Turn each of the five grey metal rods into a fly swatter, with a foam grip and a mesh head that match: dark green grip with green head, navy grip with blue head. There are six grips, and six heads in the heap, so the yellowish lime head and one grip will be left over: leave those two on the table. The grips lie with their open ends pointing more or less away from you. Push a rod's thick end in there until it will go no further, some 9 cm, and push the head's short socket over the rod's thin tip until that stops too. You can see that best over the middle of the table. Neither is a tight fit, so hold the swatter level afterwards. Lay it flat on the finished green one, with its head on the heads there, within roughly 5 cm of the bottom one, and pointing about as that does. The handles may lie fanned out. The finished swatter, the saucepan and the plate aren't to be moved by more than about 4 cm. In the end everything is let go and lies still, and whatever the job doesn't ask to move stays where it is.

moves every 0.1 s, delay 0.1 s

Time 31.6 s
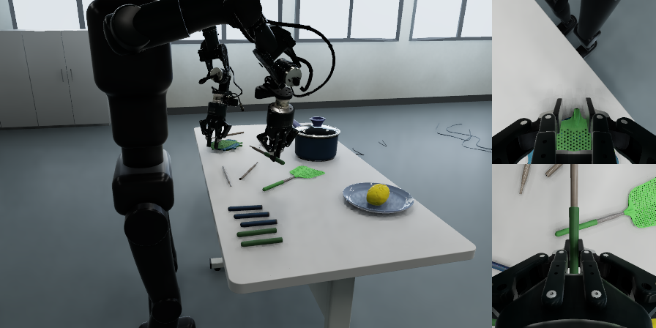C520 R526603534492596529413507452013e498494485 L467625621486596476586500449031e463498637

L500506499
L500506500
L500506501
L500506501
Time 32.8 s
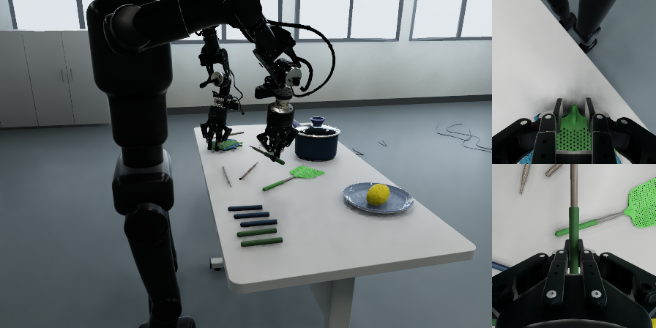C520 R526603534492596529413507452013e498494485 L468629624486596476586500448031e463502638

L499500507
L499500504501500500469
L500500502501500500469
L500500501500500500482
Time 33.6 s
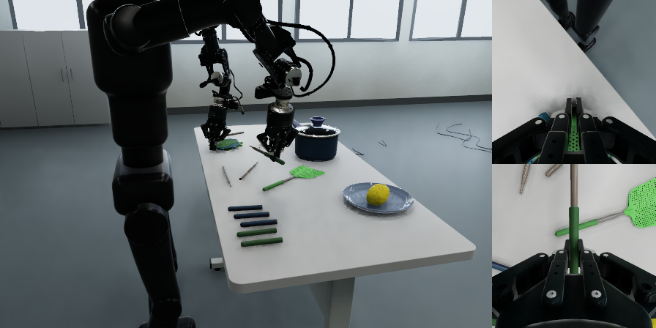C520 R526603534492596529413507452013e498494485 L467628626486596476586500448008e463501639

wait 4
L500489500
L500477500
L503471497499498499493
L504470494498497499493
L510478484495492499493
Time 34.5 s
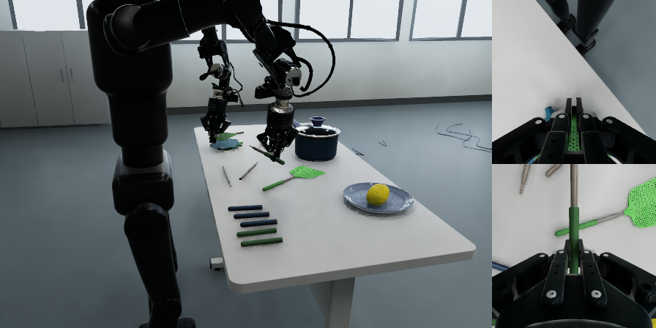C520 R526603534492596529413507452013e498494485 L468618625486596475586499450008e461494639

L515486475492487499493
L516492470490486499493
L516495469489485499493
L515497469489485499493
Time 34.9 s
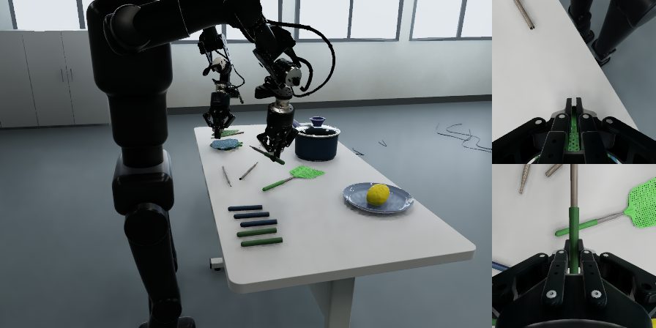C520 R526603534492596529413507452013e498494485 L475613613495592460595492469008e459492641

L515497470489485499493
L516497469489484499493e494510509
L515497469489484499493e495511509
L514497470489484499493
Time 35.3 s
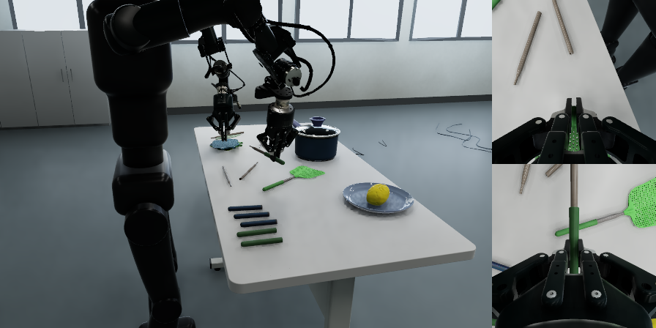C520 R526603534492596529413507452013e498494485 L482612602506585448599487490008e458495643

L514497470489484500493
L514497469489485500493
L514498469489485499493
L513498468489485500493
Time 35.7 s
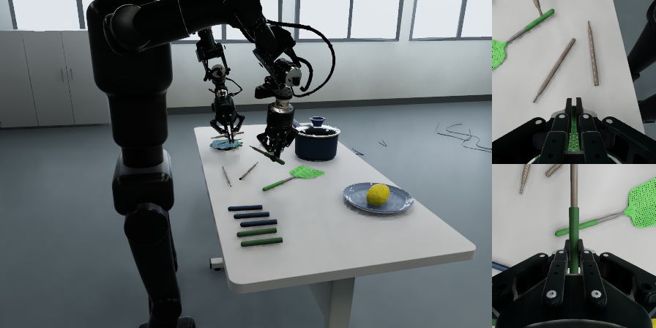C520 R526603534492596529413507452013e498494485 L490609590521576438598486515008e457499645

L512498469489485500493
L506499480493491500493
L504500483494493501493
L508499482494491500493
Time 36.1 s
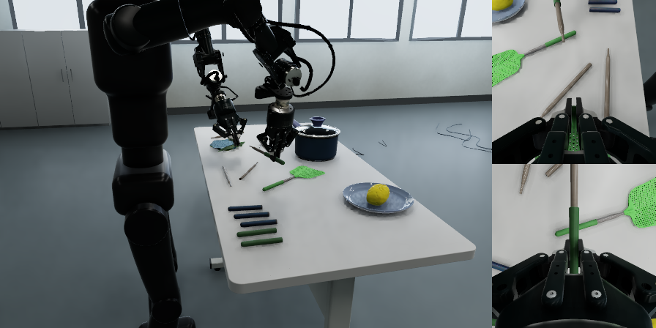C520 R526603534492596529413507452013e498494485 L495608581533568434593488534008e458505645

L506499481494492500493
L503499485495495500493
L503500488497497500493
L503501490
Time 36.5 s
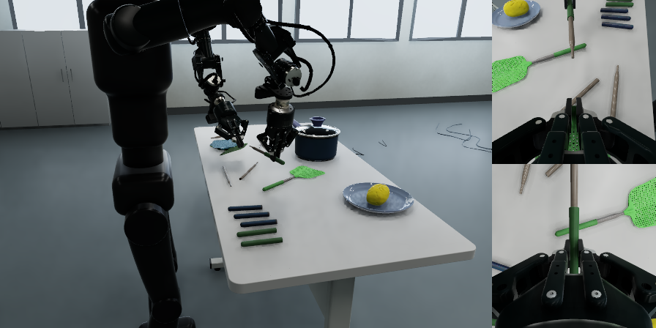C520 R526603534492596529413507452013e498494485 L499607575540562433589490544008e459508644

L502502490499499501493
L502502492e500507500
L503502493499498500493e499507500
L503502494
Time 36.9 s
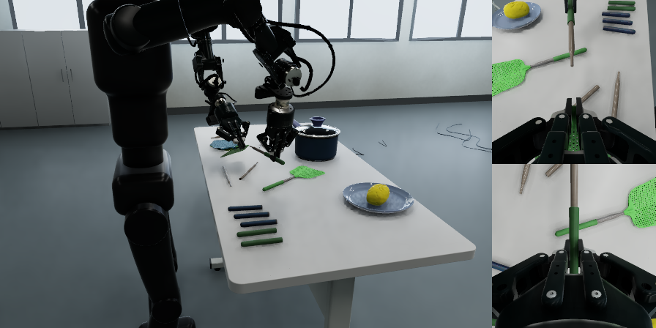C520 R526603534492596529413507452013e498494485 L500607572541562433588491546008e459510643

L502502494
L502501496
L501501498
hold
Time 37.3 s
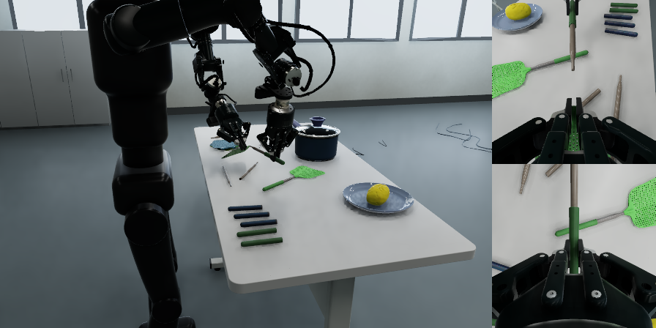C520 R526603534492596529413507452013e498494485 L501607570542561433588491546008e460511642

hold
L505498493498499500493
L511494488497499499493
L510494486
L507495487
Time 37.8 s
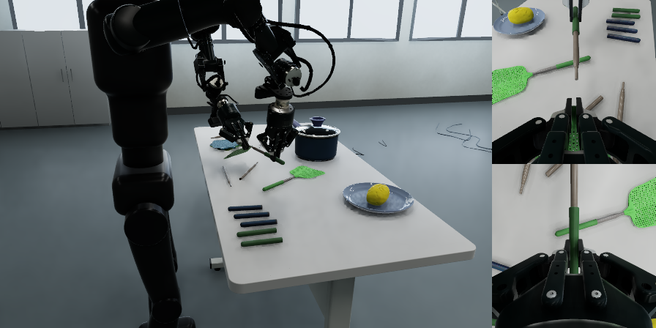C520 R526603534492596529413507452013e498494485 L504606567543559432588491547008e461512641

L506496488
L506497488
L504498490
L502498492
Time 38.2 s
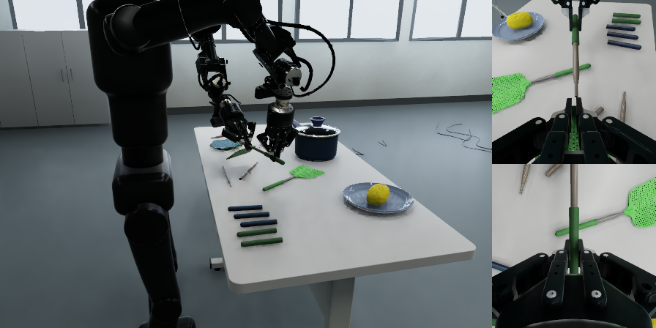C520 R526603534492596529413507452013e498494485 L506605563543559432588491547008e462512639

L500498493
L499498492
L499499493
L500499494
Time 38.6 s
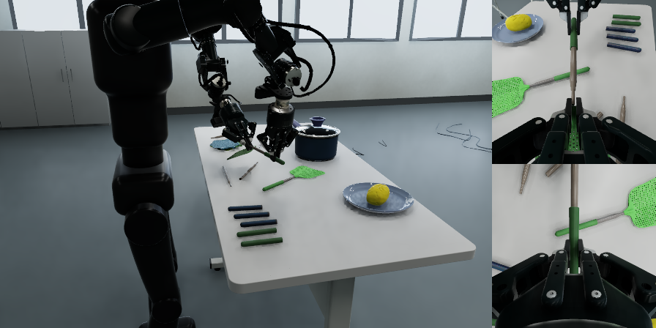C520 R526603534492596529413507452013e498494485 L506604560543559432588491547008e463512638

L503499496
L507498498
L505498498
L500498496
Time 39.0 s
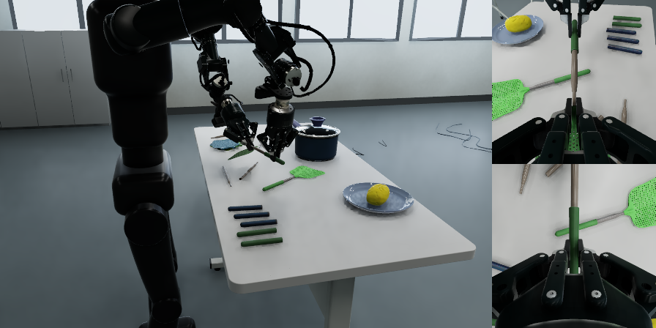C520 R526603534492596529413507452013e498494485 L508604560543559432588491547008e464512637

L499497496
L499496496
L501496497
L501496497
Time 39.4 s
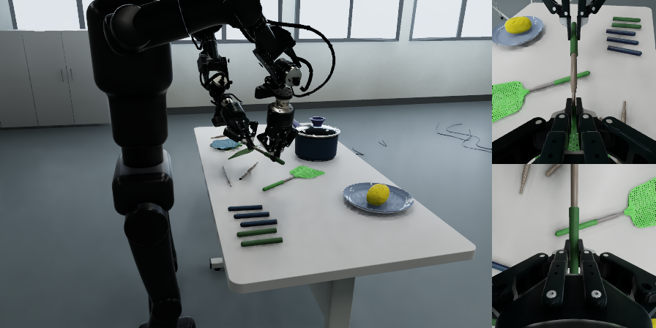C520 R526603534492596529413507452013e498494485 L508603559543559432588491547008e464511637

L501497497
L500497497
L500498497505500503493
L501499497511499507493
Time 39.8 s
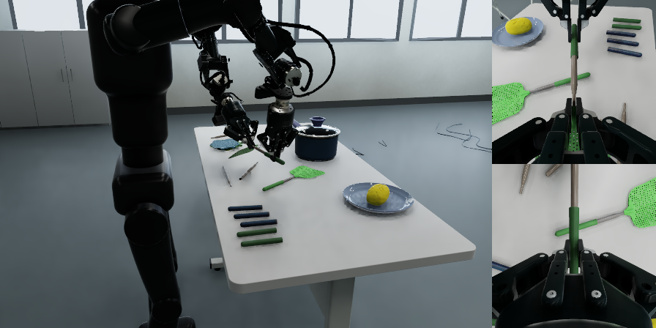C520 R526603534492596529413507452013e498494485 L508603559542563434588492548008e465509635

L502497495513500507493
L501497494513501506493
L501498494513500506493
L501499494513500507493
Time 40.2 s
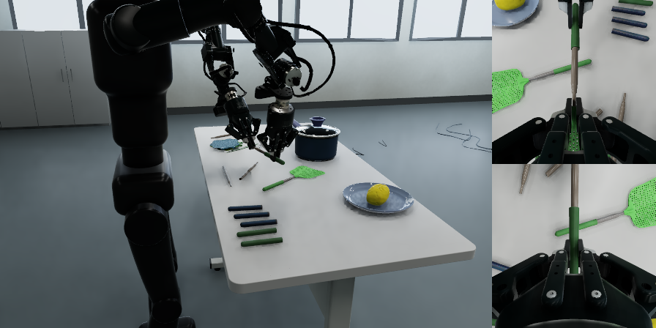C520 R526603534492596529413507452013e498494485 L508604558534579449588492548008e469502629

L502499495513500507493e509491479
L503499495513500506493e508494478
L503500495513500506493
L503500494513500507493
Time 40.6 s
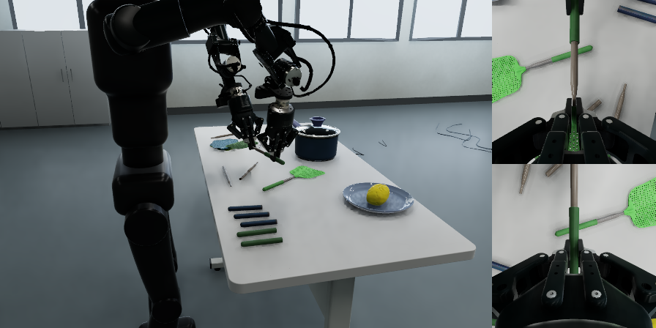C520 R526603534492596529413507452013e498494485 L508605558525591467588493547008e472499620

L503499493507500504493
L504499491
L502500494
L502500493
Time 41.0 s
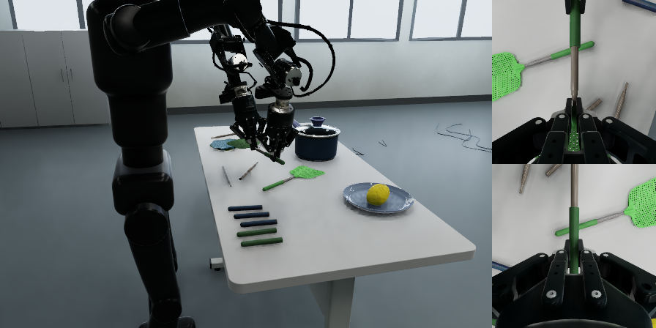C520 R526603534493596528413507452013e498494485 L510605556522594472588493547008e474498614

L502500493497501498493
L503500493493501496493
R499500502 L502500495494500497493
R498500503 L500499497
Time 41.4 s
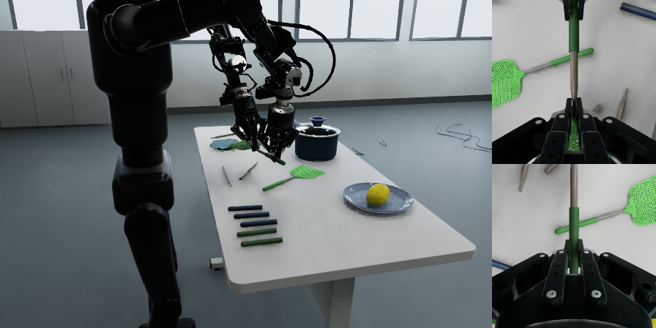C520 R527603533493596528412507452013e498494485 L511605554525591468588492547008e474499614

R498500503 L500499497
R498500503 L500499497
R498500503 L500499497
R498500503 L500499497
R498500503 L500499497
R498500503 L500499497
R498500502 L500499497499500500514
R498500502 L500499497499500500513
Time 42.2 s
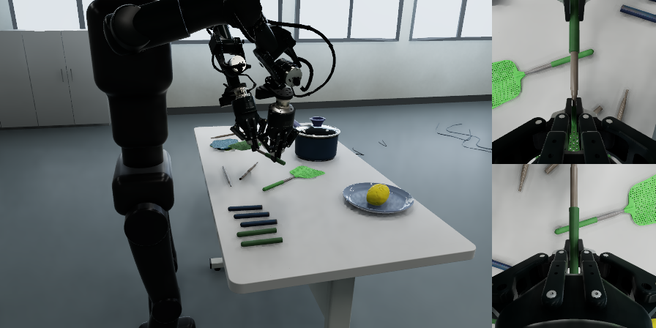C520 R527603533493596528412508452013e498494485 L511605554525591467588492547010e474499615

R499500502 L500499497499500500509
R501501498
R501501497
R501501497
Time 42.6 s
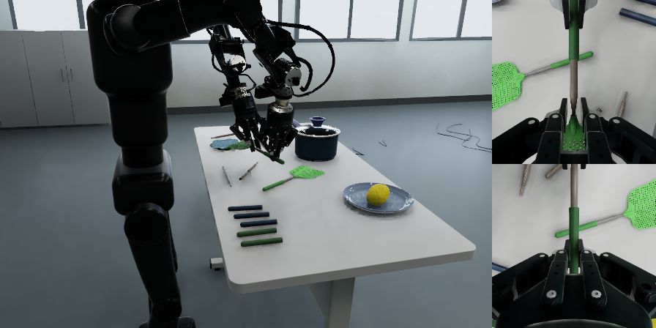C520 R526603534492595529413508452013e498494486 L511604553526591467588493547019e474499615

hold
L500489500
L500478500
L501476505502505499511
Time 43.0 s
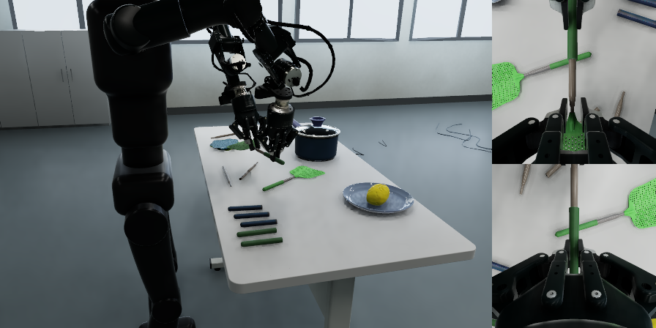C520 R526603534492596529413507452013e498494486 L510602553525591466588493547019e474497616

L500480509503509500511
R501502500500505500490e499497506 L498488513505513500506
R501504500500511500490e499497505 L498493516506516500500
R500505500499514500490 L497496518506517500500
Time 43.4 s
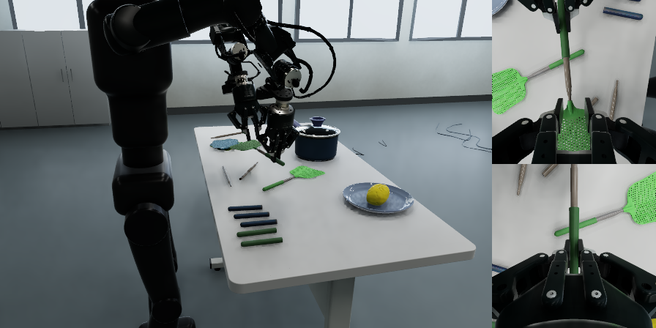C520 R527604533495596529409508460013e498494486 L508596557517593467596492528029e472490616

R499505500500516501490 L499495519506516499500e497483493
R499506501501518502490 L498495518506517500500e497484492
R499507500501518502490 L498495517507518500500
R499507500501518501490 L497496516506517500500
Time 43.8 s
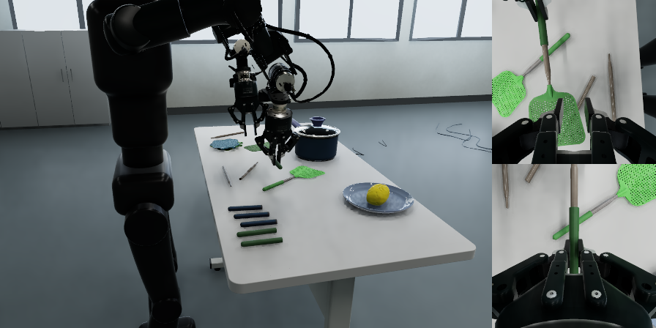C520 R528606532502595530401506485013e498494485 L505595564508596472600492502029e470484614

R499506500501518501490 L497496516506517500500
R498506500501518502490 L497496516506517500500
R499507500501518502490 L497496516506517500500
R499507499501518502490 L498503514506516500500
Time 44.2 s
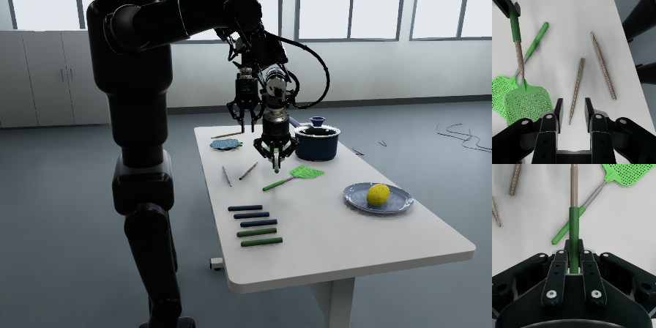C520 R529609531508595529401505509013e498496483 L502594569502598478597493479029e470482613

R499507499501518502490 L500510512505514500500
R499507500501518502490 L501522506503508500500
R499507500501518501490 L502531501501503500500
R499507500501518501490 L502535498
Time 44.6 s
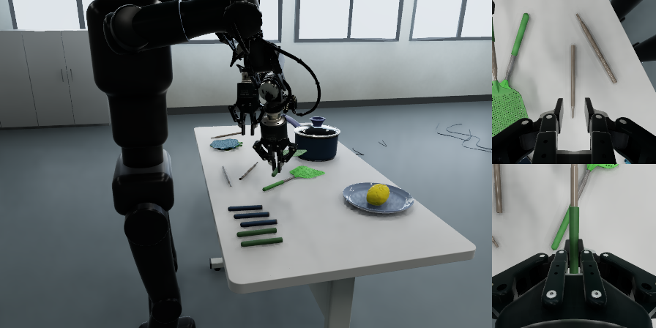C520 R530612529515595527408503540013e499499480 L503601573499599483593495462029e472487609

R498507500501518502490 L503536498
R499510501501515502490 L503536498
R499512501500512501490 L502533497
R499509502500507501490 L501521498e503523503
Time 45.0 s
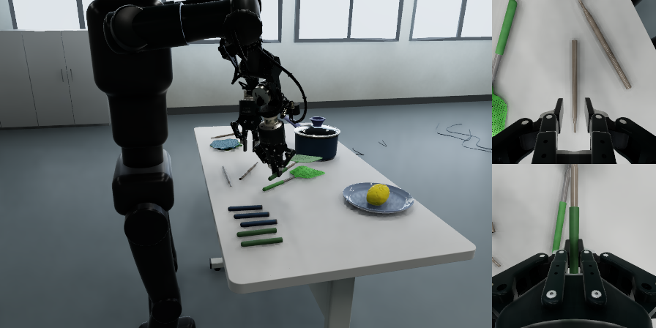C520 R530616527519595523420502560013e499503480 L504615572499599483592495462029e475498607

R499512505501503501490 L501518499e501521505
R501516505 L502518499
R500516505 L501517499
R500513504 L500509499
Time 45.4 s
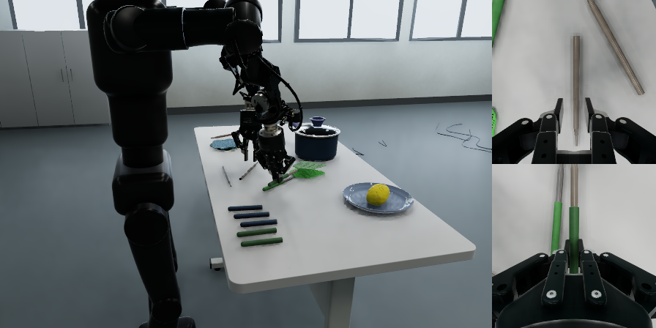C520 R530620528519595523422501562013e500507481 L505621572499599483592495462029e476505608

R500511504 L500503501
R500510504
R500508504
R500506503 Le499504506
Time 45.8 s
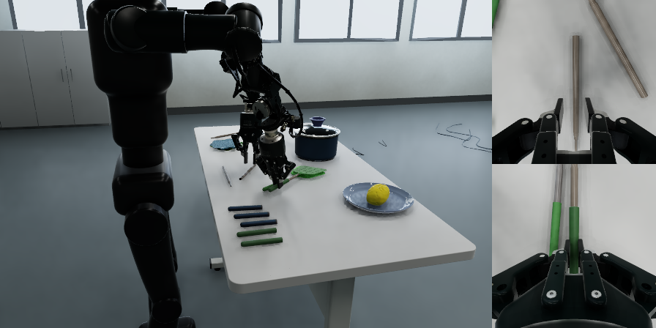C520 R530625528519595523422501562013e500511483 L505623571498599483592495462029e476507607

R500504503 Le499504506
R501504504
R501504505
R501504505e500508499
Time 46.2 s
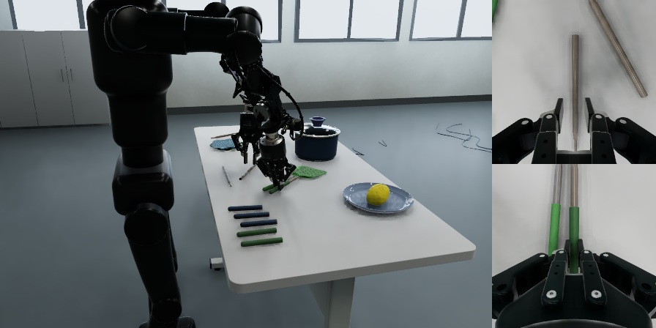C520 R531627529520595523422501562013e500513484 L505623572498599483592495462029e476507608

R500502504e500506498
hold
hold
hold
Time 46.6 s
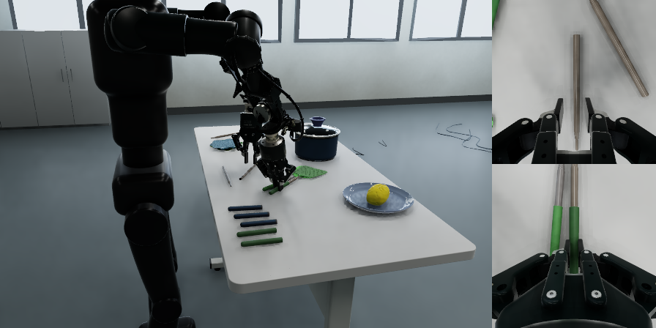C520 R531627530519595523421501562013e500515484 L505623572499599483592495462029e476507608

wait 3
R500500500500501500514
R500500500500501500507
hold
hold
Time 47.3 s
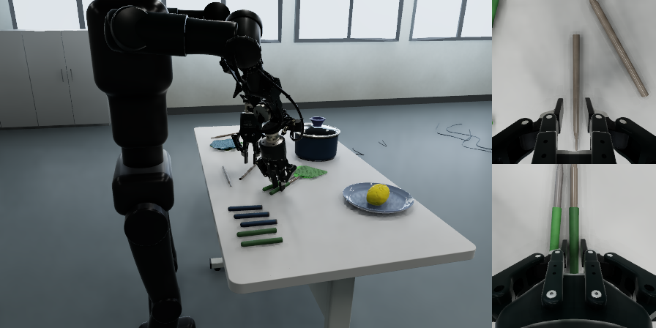C520 R531627530520595523422501563020e500514484 L505623572499599483592495462029e476507609

hold
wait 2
R499486500
R500471500
R499464495500504499515 L500508500
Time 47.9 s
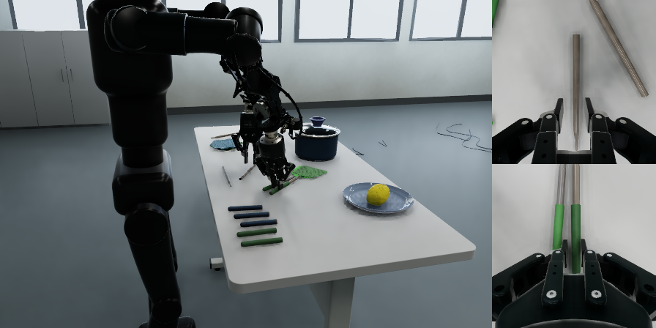C520 R530622530518596523422500563020e500511482 L505623572499599483592495462029e476508608

R495465488500508499515 L500515500
R494475489500506499509 L498514499
R491486485500510499500 L498510498
R483494477500516500500 L500508499
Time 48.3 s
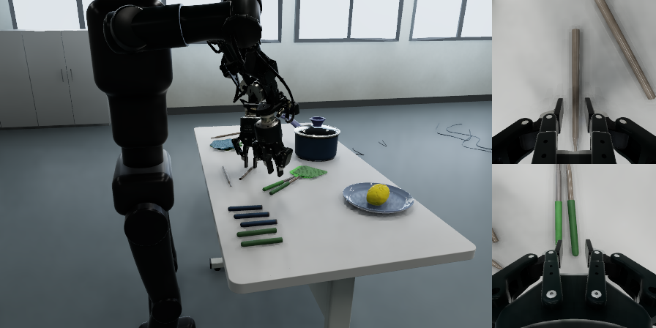C520 R527613525522595521429501571034e499503476 L505627572499599484593495463029e476511608

R487497483500510501500 L500505499
R487498483500510501500 L499503499
R483498476500516500500 L499502498e499506504
R486499482500511500500 L499502498e499506504
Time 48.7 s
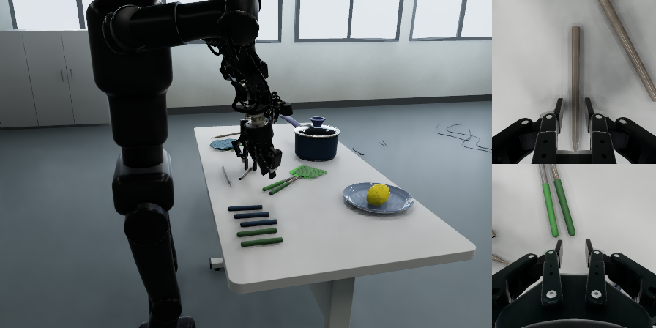C520 R519612515525596515447500585034e498500469 L505629572499599484592495462029e475513608

R485499481499511501500 L499501499500499500470
R482498476499516501500e497489496 L500501500500500500470
R486499483500510501500e499487504 L501499500500500500483
R489497484500509500500 L500499499500500500492
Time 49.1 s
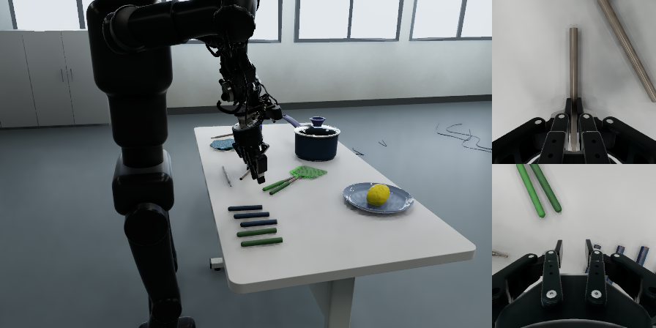C520 R512612506526596510463500593034e496499465 L505629572499599484593495463009e475514609

R484497479500515500500 L499499499500500500492
R487499482499511500500 L500499499500500500492
R488505485499508501500e501495508
R489509485500509500500e503496513
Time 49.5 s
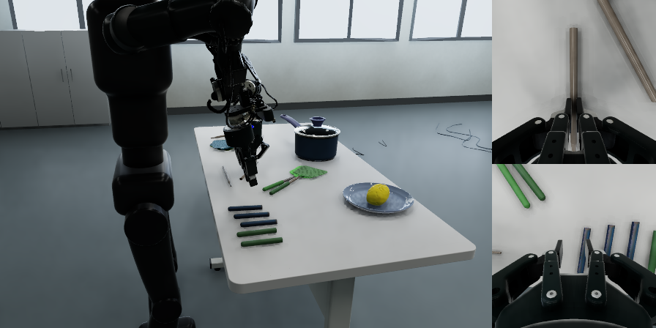C520 R507611500527596506477500597034e496497464 L505629572498599484593495463009e475514609

R491508487499507500500
R492507490499506501500
R494509494500503500500
R497509497e504502515
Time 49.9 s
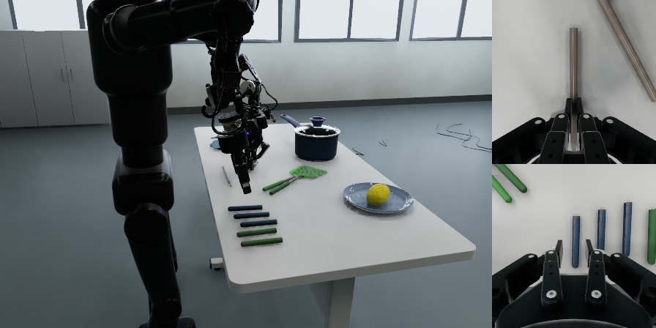C520 R503615495527596503488501599034e497497467 L505629572499599484593495463009e475514609

R498509499e505500519
R503506501
R502507500
R500508499499501500500
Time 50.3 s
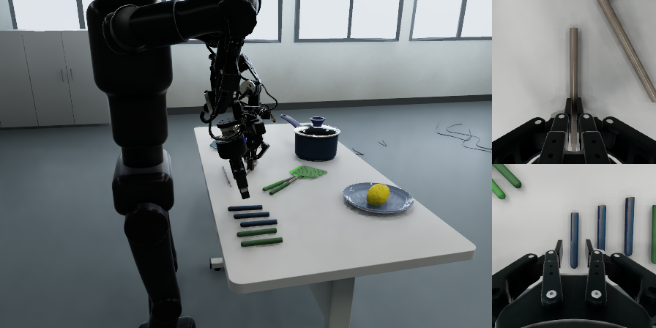C520 R502618494527596503488500599034e498499470 L505629572499599484593495463009e475514609

R500508500
R501504501e502501508
Re501498507 Le499503504
R503499500 Le499503504
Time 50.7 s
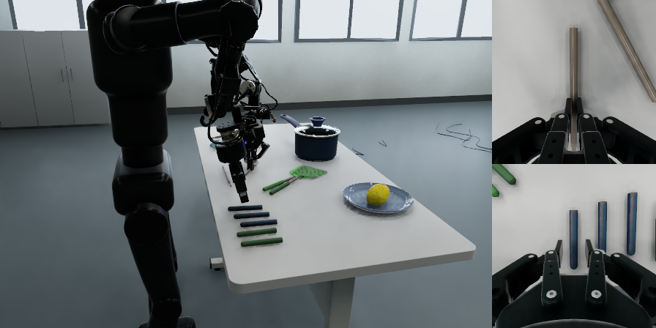C520 R502620494526596502489501599034e498500472 L505629572499599484592495462009e475514609

R502500500
R502500500
hold
hold
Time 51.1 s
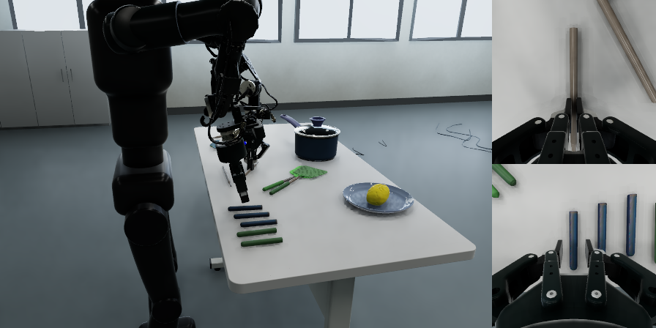C520 R502620494527596502489501599034e498500473 L505629572499599484593495463009e475514609

hold
hold
hold
R500509500 L499486500
